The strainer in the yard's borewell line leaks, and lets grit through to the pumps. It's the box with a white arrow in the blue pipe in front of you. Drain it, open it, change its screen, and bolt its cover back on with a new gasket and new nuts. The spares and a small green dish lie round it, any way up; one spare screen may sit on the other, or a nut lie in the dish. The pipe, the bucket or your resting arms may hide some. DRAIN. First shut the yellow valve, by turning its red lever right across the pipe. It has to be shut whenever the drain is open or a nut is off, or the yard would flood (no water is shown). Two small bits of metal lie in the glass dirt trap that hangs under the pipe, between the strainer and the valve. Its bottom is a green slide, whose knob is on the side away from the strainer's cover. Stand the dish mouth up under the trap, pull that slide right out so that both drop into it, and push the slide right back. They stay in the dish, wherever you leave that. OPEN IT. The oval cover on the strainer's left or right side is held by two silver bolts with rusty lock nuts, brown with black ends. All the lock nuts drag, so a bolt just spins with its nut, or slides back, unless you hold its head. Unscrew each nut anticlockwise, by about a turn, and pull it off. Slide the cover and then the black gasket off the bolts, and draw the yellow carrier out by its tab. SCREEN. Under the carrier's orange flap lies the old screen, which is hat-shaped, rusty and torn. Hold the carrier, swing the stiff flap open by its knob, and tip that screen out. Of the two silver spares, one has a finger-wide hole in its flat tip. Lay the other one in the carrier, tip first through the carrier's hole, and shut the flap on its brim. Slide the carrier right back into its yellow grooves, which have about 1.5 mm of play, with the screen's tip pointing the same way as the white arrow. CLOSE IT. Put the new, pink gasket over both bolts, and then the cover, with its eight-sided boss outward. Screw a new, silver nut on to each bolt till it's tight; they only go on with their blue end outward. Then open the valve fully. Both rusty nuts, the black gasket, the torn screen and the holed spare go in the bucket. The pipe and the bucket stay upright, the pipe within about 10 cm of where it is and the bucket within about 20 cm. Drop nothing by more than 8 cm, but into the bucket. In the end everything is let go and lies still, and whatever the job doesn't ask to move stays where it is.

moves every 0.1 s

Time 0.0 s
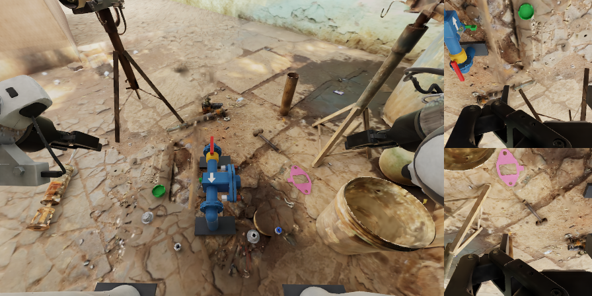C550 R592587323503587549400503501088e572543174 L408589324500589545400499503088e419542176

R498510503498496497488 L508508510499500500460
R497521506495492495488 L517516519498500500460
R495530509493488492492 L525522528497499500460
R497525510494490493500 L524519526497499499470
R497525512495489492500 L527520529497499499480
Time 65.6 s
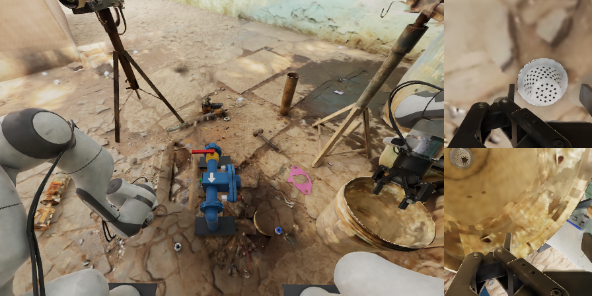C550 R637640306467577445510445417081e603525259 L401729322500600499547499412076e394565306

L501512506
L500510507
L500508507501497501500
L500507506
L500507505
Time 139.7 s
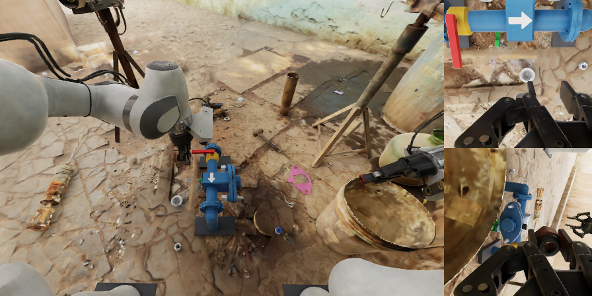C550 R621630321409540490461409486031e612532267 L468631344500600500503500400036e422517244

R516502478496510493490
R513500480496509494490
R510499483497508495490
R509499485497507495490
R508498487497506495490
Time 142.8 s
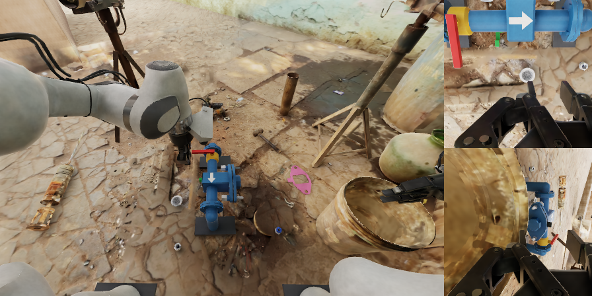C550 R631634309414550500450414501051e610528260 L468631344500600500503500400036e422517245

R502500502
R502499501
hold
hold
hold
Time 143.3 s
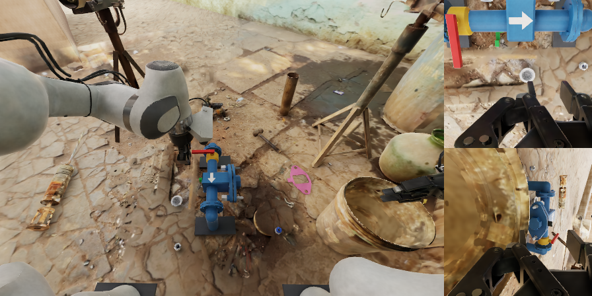C550 R632634309414551500449414501051e610528260 L468631344500600500503500400036e422517245

hold
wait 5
R492494511496501502536
R485488524492502503536
R480484535489503504533
R483487530491502502523
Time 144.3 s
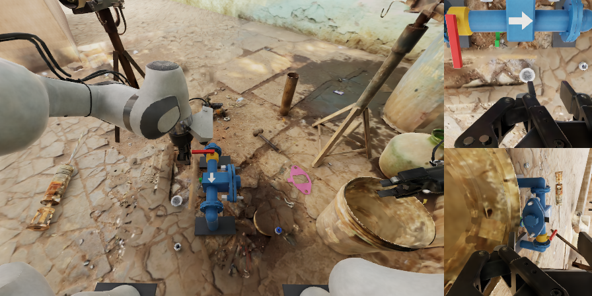C550 R628631315412548500452413507078e609529262 L468631344500600500503500400036e422517245

R482487531490501502514
R481486532488502503500
R479484536486503504500
R485488528489502503500
R481491528488502503500
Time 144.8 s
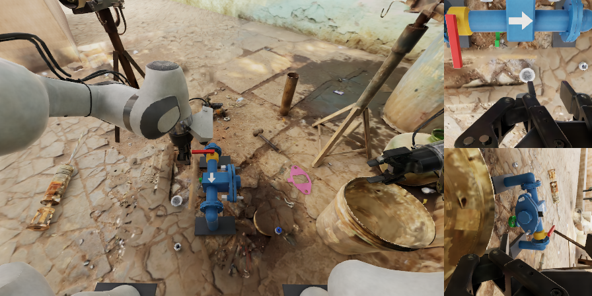C550 R621626327411546496454413520088e608530266 L468631344500600500503500400036e422517245

R476492528487503504500
R471491531486504504500
R477493524489503503500
R473495522488503503500
R469496522487503503500
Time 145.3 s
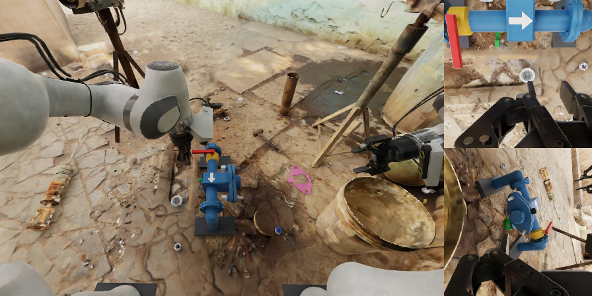C550 R611624337409542493459415534088e607531270 L468631344500600500503500400036e422517245

R464497524485504504500
R471498519488502503500
R469500518488502503500
R466502518487503502500
R461503520486504502500
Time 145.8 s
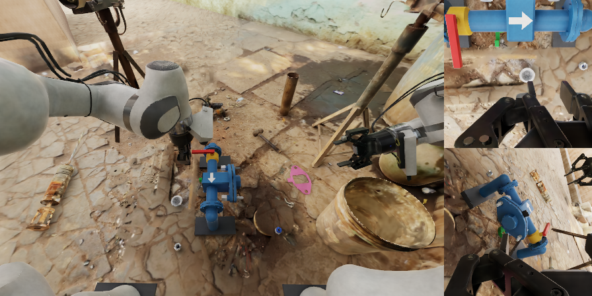C550 R599623344407536490464420548088e605532273 L468631344500600500503500400036e422517245

R469503515489503501500
R467507514489504501500
R464510515488505501500
R459513516486506501500
R467512512489505501500
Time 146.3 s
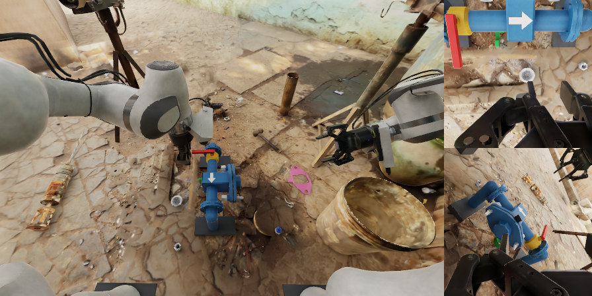C550 R586624350406531488468426560088e602533277 L468631344500600500503500400036e422517245

R465516510488504501500
R464519510487505501500
R460522512485506501500
R468519509488505500500
R468523507487504501500
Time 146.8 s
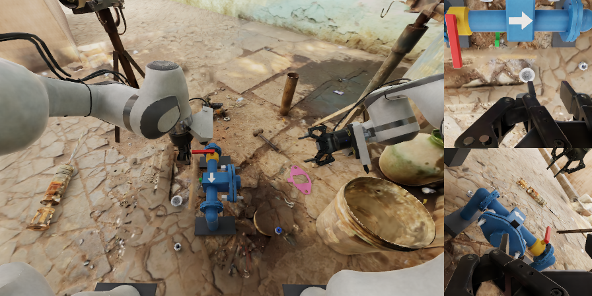C550 R573630354404526487473435571088e601535281 L468631344500600500503500400036e422517245

R468526506486505501500
R465531506484506502500
R472526504488505501500
R472530503487505501500
R473533502486505501500
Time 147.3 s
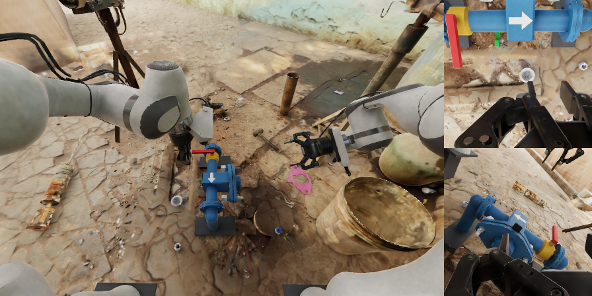C550 R563639355403520487478446581088e600540287 L468631344500600500503500400036e422517245

R471537502484505502500
R477530501488504501500
R477534500487504501500
R478537500487504501500
R476541499485505502500
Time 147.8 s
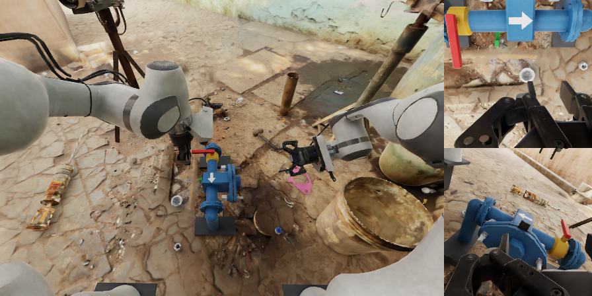C550 R555651355402514488483459590088e600547293 L468631344500600500503500400036e422517245

R481533499488504501500
R480535499488504501500
R480537500487504501500
R478541501486504502500
R482533501488503501500
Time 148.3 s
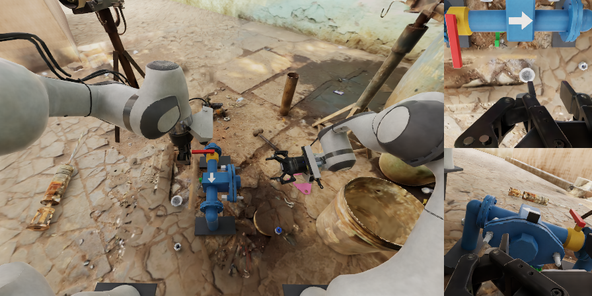C550 R548663354401509491489472595088e601555299 L468631344500600500503500400036e422517245

R481536501488503502500
R480538502487503502500
R479540502486503502500
R481535502489503501500
R483532502490503501500
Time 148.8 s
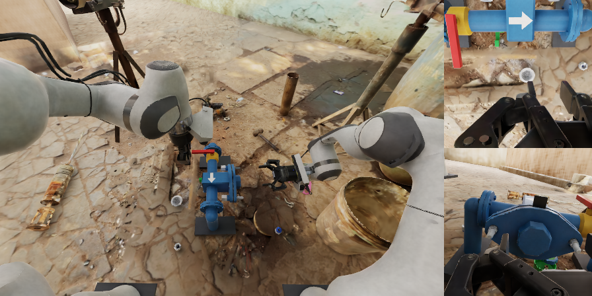C550 R542676353400504494493485599088e602566305 L468631344500600500503500400036e422517245

R485528502491502500500
R487524503491502500500
R488521503492502500500
R489518503493501500500
R490515502494501499500
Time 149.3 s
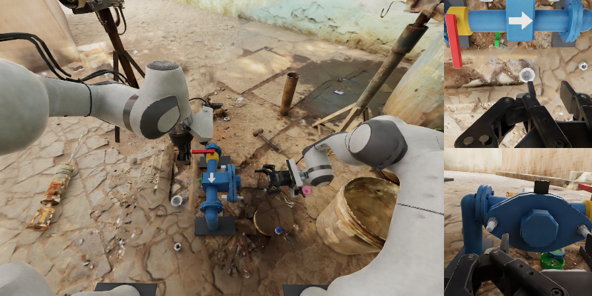C550 R538683352400501495495493600088e602573308 L468631344500600500503500400036e422517245

R491513502495501499500
R491512502495501499500
R491512502495501499500
R491512502495501499500
R492510502496501499500
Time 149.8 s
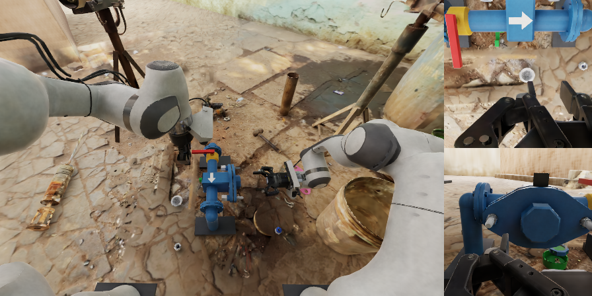C550 R536687352400500496496497600088e602576309 L468631344500600500503500400036e422517245

R494508502497501499500
R495505502497501498500
R496504502498500498500
R496503502
R496503502
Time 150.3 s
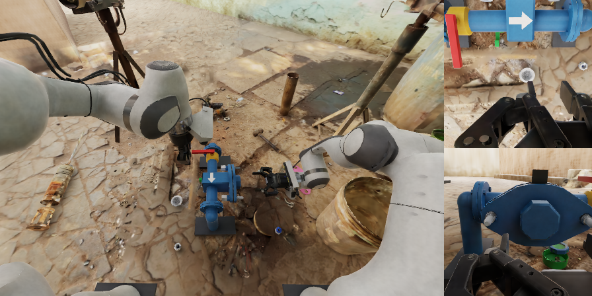C550 R536688353400500497497498600088e602577309 L468631344500600500503500400036e422517245

R496502501
R497501500
hold
hold
hold
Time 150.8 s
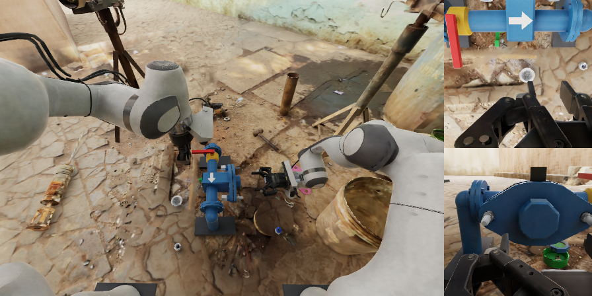C550 R535688353400501497497499600088e601577309 L468631344500600500503500400036e422517245

hold
R500499498
R500499498
R500499498
R500499498
R500499498
hold
R486500498
R473500498500500501500
R471500499
R468500500
R471501501
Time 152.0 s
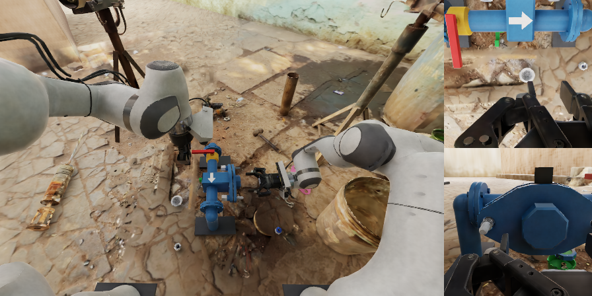C550 R526688352400500495495500600088e599577310 L468631344500600500503500400036e422517245

R475501502
R481500502
R485500502
R488500502
R489500503
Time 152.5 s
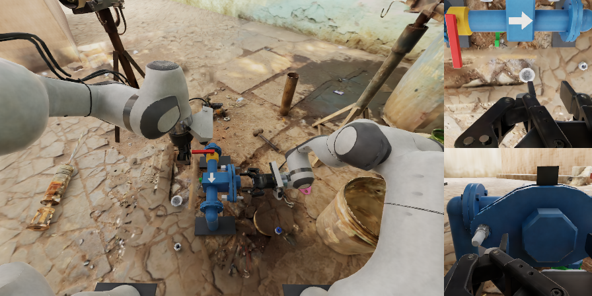C550 R520688352400500495495501600088e596577311 L468631344500600500503500400036e422517245

R489500503
R489500503
R489500502
R491500502
R494500502
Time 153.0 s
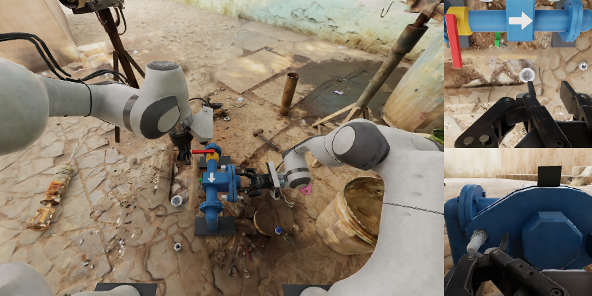C550 R516688351400500495495501600088e595577311 L468631344500600500503500400036e422517245

R496500503
R498500503
R499500503
R499500503
R499500503
R499500502501502500460
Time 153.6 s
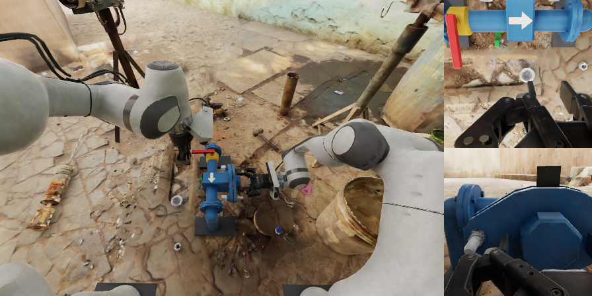C550 R516688352400500496496500600086e594577311 L468631344500600500503500400036e422517245

R499500501501501500460
R499500500500501500460
R499500500500500500460
R500500500500500500460
R500500500500500500460
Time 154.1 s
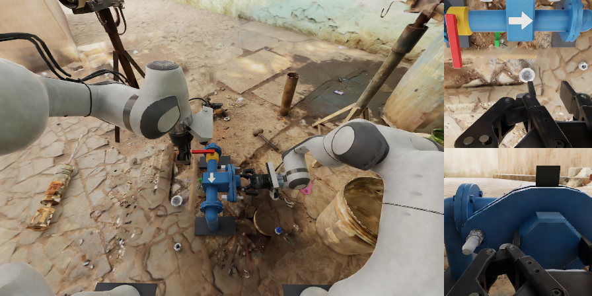C550 R515688352400500497497500600063e594577311 L468631344500600500503500400036e422517245

R500500500500500500460
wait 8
R500499500
R501498500
R511498500
R521498501
R531498501
R539498501
R546498501
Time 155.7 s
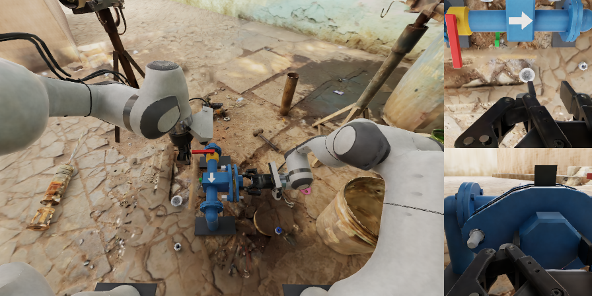C550 R518689352400500498498500600064e595577311 L468631344500600500503500400036e422517245

R548498501
R538497501
R525495499500498502490
R518497503501495495490
R517500507503492489490
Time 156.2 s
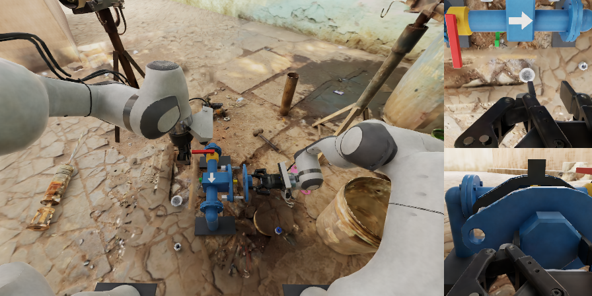C550 R531691354400505500500499600064e599576309 L468631344500600500503500400036e422517245

R519504511505490482490
R521506514505490477490
R522506515505490475490
R522507514504490474490
R522508513504490474490
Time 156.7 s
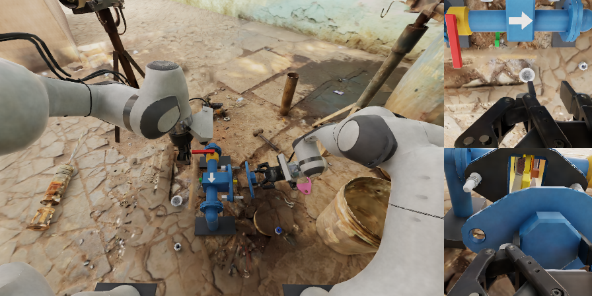C550 R537695361406533494490491599064e592568308 L468631344500600500503500400036e422517245

R523509512504491474490
R523510512503491474490
R524510511503492474490
R524510511503492474490
R525510511503492474490
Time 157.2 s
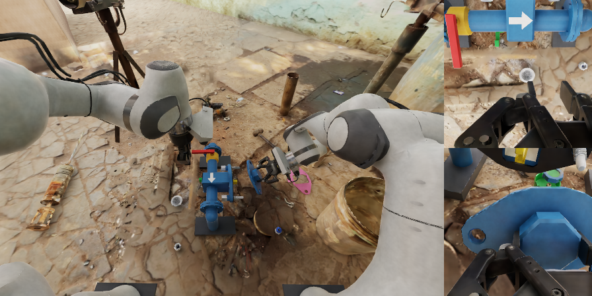C550 R545700368422562490478488597064e582561307 L468631344500600500503500400036e422517245

R525510511503493474490
R525510512504493474490
R525510512504493474490
R525510511504493474490
R525510511504493474490
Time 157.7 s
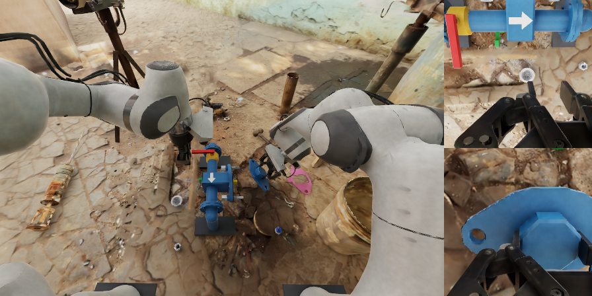C550 R552705374448585492466489593064e571558306 L468631344500600500503500400036e422517245

R525510512504493474490
R526510513504494474490
R526511514504494474490
R526513514504494474490
R527516515504494474490
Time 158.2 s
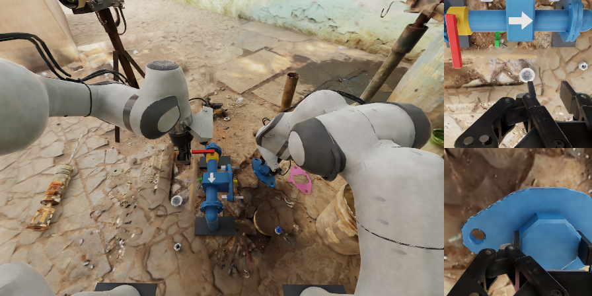C550 R560708380477597496457493590064e559559304 L468631344500600500503500400036e422517245

R525527514504494475490
R523535513503495478490
R518533511502496484490e482532509
R514533510501497490490e492531512
R512530510500498494490
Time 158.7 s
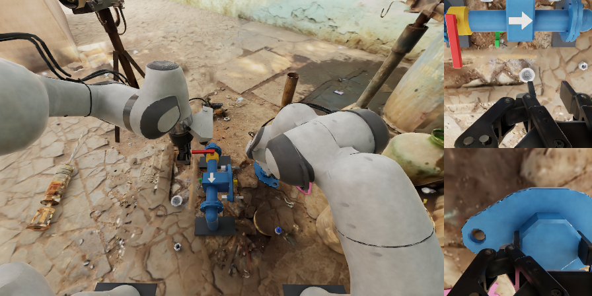C550 R565717382498600500451499587064e550566305 L468631344500600500503500400036e422517245

R510527509499499496490
R507524509
R506521508
R505518508
R505517507
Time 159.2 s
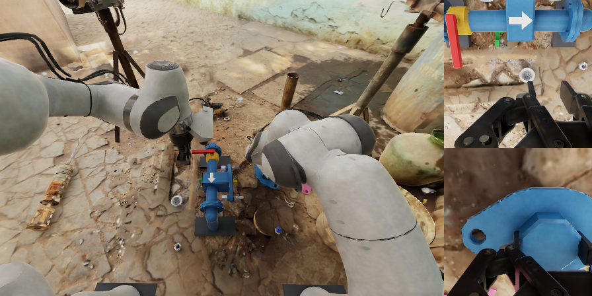C550 R566723382500600500451500587064e549571307 L468631344500600500503500400036e422517245

R504517507
R504517507
R503517506
R503515506
R502512506
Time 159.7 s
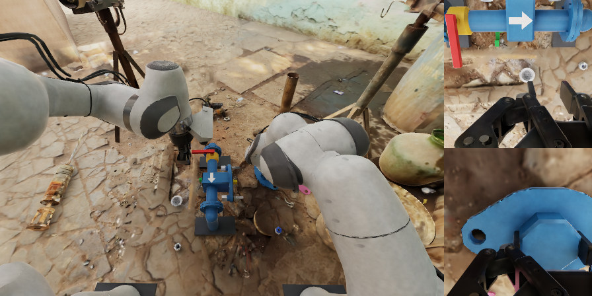C550 R566726382501600500451501587064e549574308 L468631344500600500503500400036e422517245

R502510506
R501508506
R501508505
R502507504
R502506503500500500520
